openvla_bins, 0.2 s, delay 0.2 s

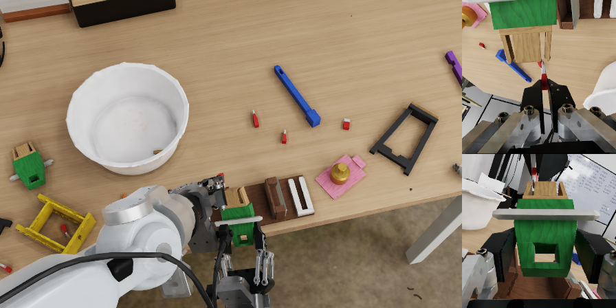R 17 116 961, -6 -95 31, 92 -18 -34, 52. L -20 42 935, 31 -25 92, -92 16 35, 7. Camera 1010, 0 -45 -89

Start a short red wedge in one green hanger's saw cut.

128 128 128 128 128 128 29 129 132 128 128 128 128 0
